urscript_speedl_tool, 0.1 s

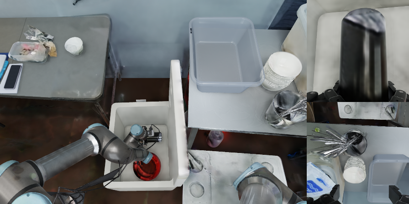R 474 510 349, 4 87 48, -100 1 5, 88. L -131 1656 551, 14 98 14, 1 14 -99, 77. Camera 1728, -4 89 46, 100 5 0

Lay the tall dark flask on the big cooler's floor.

speedl(in_tool([0.000, 0.000, 0.000, 0.00, 0.00, 0.00]), a=5) # right
rq_move(0) # right
speedl(in_tool([0.001, -0.003, 0.001, 0.00, 0.00, 0.00]), a=5) # left
rq_move(0) # left
